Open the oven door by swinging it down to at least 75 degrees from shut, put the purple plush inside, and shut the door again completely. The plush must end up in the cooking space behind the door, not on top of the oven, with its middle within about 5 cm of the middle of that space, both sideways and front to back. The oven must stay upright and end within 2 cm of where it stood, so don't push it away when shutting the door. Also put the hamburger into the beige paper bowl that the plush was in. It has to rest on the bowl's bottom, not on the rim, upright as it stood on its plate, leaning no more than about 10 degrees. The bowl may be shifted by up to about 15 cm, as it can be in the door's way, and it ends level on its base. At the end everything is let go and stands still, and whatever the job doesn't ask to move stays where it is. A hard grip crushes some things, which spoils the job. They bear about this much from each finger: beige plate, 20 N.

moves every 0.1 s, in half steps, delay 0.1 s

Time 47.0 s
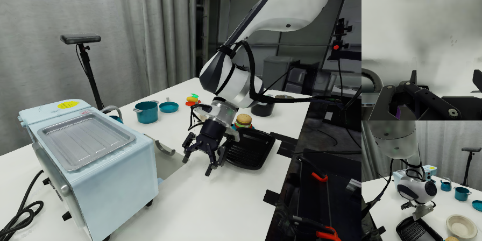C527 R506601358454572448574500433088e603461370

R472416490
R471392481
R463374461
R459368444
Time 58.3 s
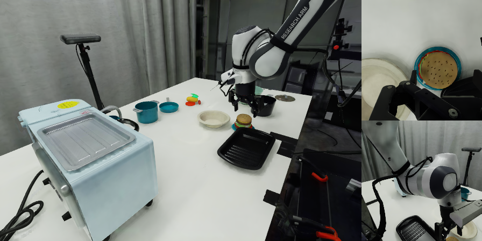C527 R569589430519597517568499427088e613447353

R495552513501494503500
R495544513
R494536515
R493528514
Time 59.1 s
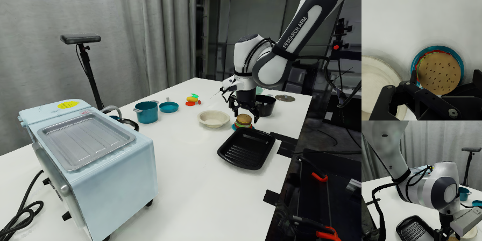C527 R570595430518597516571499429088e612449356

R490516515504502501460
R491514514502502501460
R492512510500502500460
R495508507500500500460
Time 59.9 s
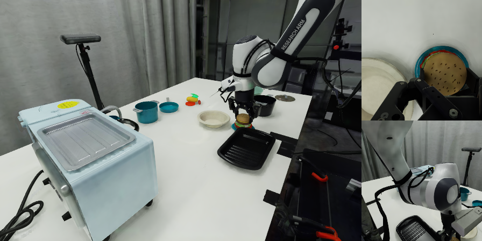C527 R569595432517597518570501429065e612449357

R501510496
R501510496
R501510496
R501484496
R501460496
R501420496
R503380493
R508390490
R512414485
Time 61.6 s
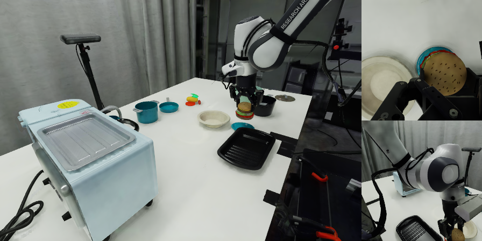C527 R569580432517597517571500429065e615444347

R500500500
R499504504
R499506504
R496506505
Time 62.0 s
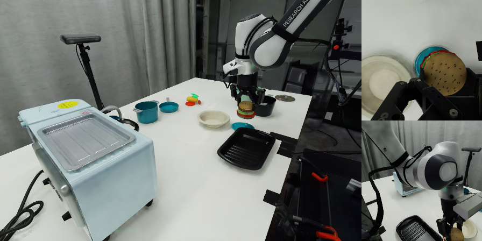C527 R569580431518597517571500429065e615444346

R496506505
R496506505
R496506505
R496506505
R496504505
R496504505
R495502507
R495500507
R495500507
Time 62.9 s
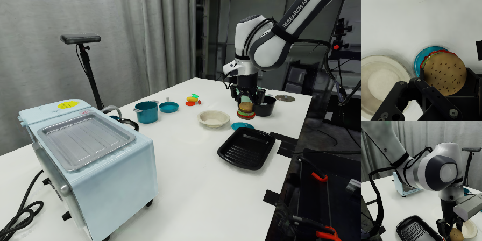C527 R569580431517597517571500429065e615444346

R496500505
hold
hold
hold
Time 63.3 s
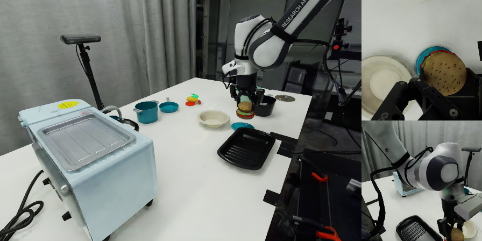C527 R569580432517597517571500429065e614444347

hold
R477498511500492500490
R453498523500484500490
R428498533500474500490
R413500538498466499490
R421504535498468499490
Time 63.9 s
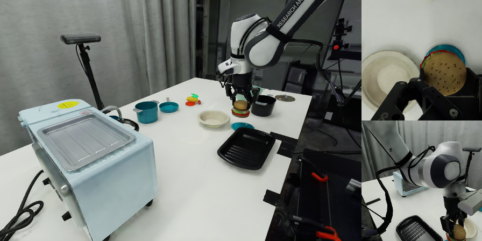C527 R561579435514597519577501436065e613446350

R420506536499466497490
R423508535500466496490
R425506534498466495490
R431510530498470495490
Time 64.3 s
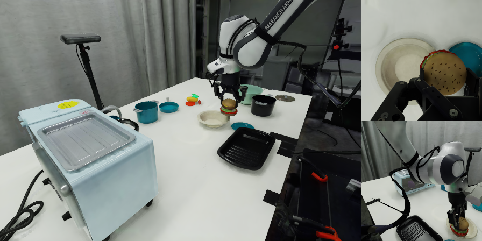C527 R549580441510597522586502450065e610449356

R443510526498476495490
R456512520498482495490
R467510515498486495490
R472508511498488493490
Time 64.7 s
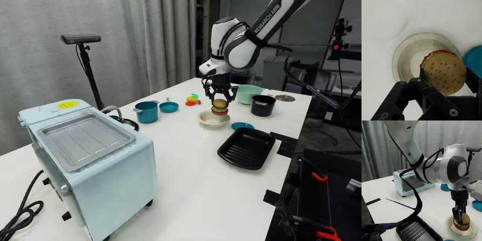C527 R542582444507597522591503458065e607453360

R478504509500490494490
R478502507500490494490
R481502506498490493490
R483502504498492495490
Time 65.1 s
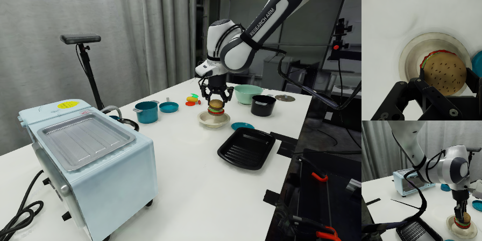C527 R538583446507597523593502462065e606455363

R486502503498492495490
R491502501498494495490
R494500498500496496490
R497498497500496494490
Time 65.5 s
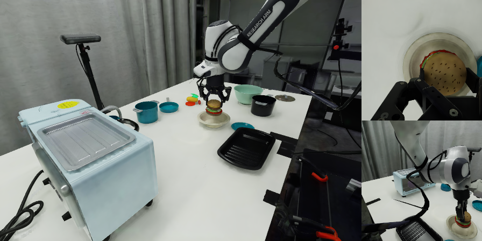C527 R537583447506597523593502464065e605456364

R500498496500498494490
R500496496
R500498494
R500498496
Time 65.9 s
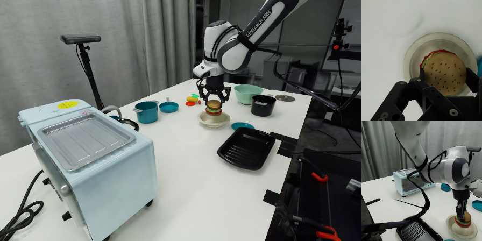C527 R536583447508597523594501465065e605456364

hold
hold
hold
hold
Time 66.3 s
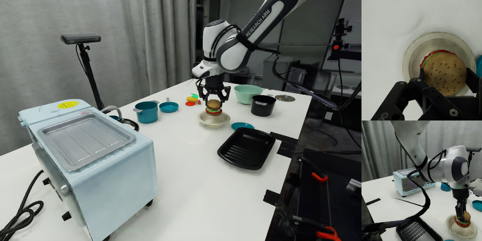C527 R536583446509597523594500466065e605456364

hold
R499526497
R500554496
R498564495
R496564499
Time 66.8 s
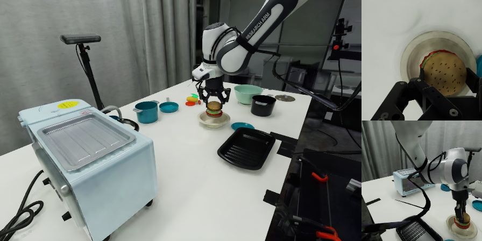C527 R537588445511597523594498465065e604458366

R494552504
R495540509
R494526511
R494516511
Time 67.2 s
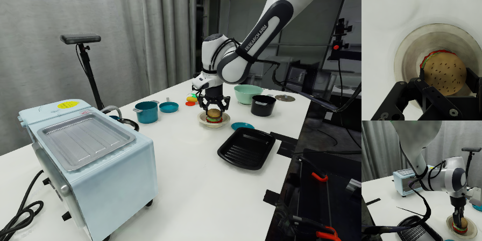C527 R537595445511597522594497465065e602461369

R495508509
R495504509
R495504507
R495504507
R495504507502498505523
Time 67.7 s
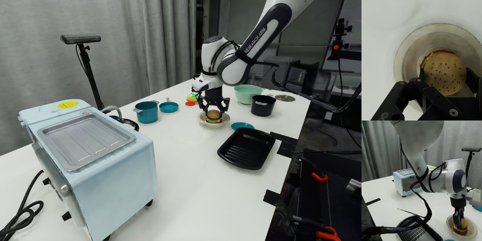C527 R537596445511597522594498465065e602462370

R495504507502498505523
R497504503500498504523
R500504500501498503516
R501502498500500500507
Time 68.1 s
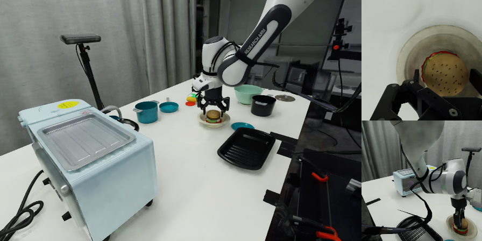C527 R536596446509597523594500465088e602462370

R501500496
R502498494
R501498496
R503498497
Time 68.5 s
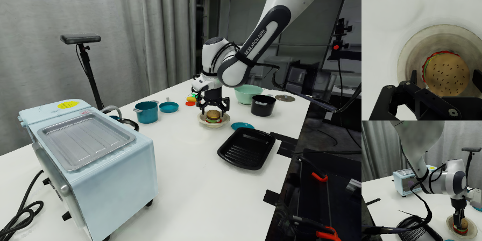C527 R536596446509597523594500465088e601462370

R503498497
R505498498
R503498497
R504478495
R503456493
R500422487
R501394481
R501376475
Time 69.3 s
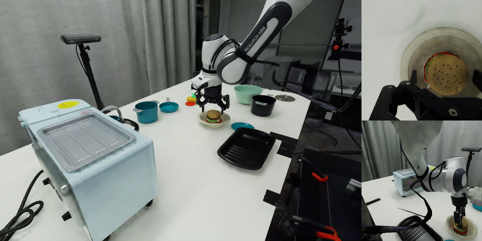C527 R535590447508597524593501464088e602459367

R504370472
R512406474
R517444478496496499500
R518480481494496498500
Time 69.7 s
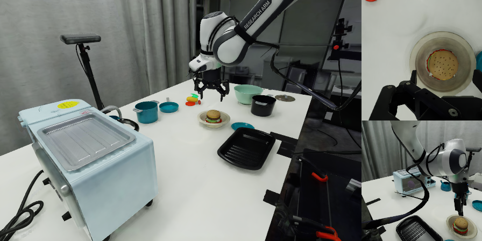C527 R533574445508596525593501464088e605453360

R517498483494496498500
R512500485494496500500
R507498488494496500500
R505494491
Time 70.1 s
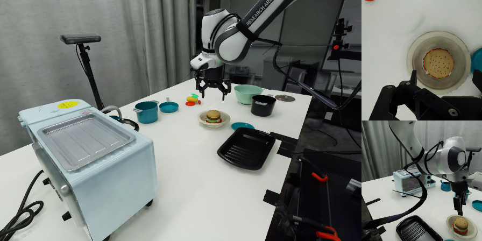C527 R535575444508597524594501465088e606452359

R504492495
R503492497
R501494496
hold
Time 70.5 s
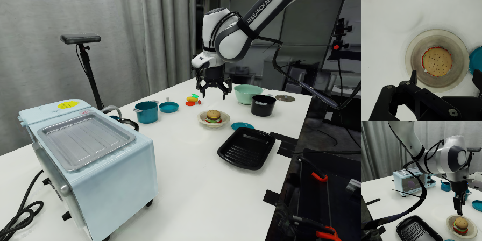C527 R535574443508597523594500466088e606452359

hold
hold
hold
hold
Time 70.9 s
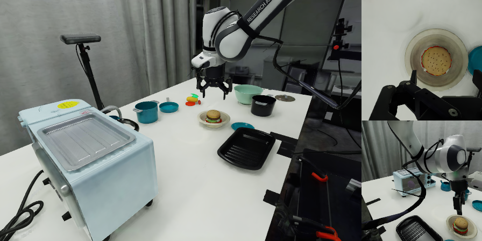C527 R535574443508597523594500466088e607452358

hold
hold
hold
hold
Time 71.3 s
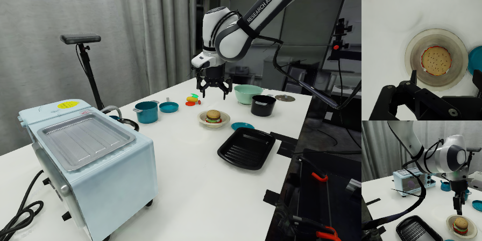C527 R535574443508597523594500466088e607452358

hold
hold
hold
hold
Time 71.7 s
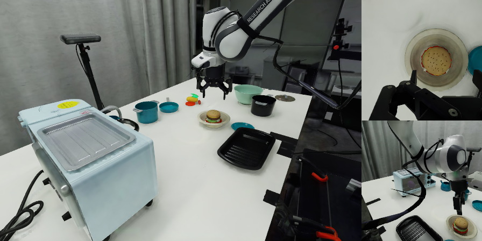C527 R535574443508597523594500466088e607452358

hold
hold
